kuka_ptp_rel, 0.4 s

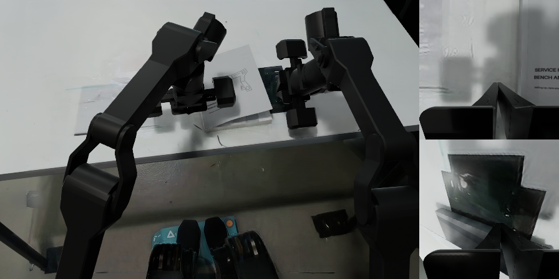R joints 11 135 133 -58 -14 87, 553 -101 35, 42 32 -85, -84 -21 -50, 0. L joints -20 133 134 -77 -9 -35, 478 102 32, 27 7 -96, 27 -96 1, 0. Camera -13 18 622, 58 4 -81, 9 -100 2

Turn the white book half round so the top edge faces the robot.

R: PTP_REL {A1 0.20, A2 0.38, A3 -0.38, A4 0.26, A5 0.32, A6 0.15}
L: PTP_REL {A1 -0.05, A2 0.37, A3 -0.77, A4 0.71, A5 0.12, A6 -0.18}
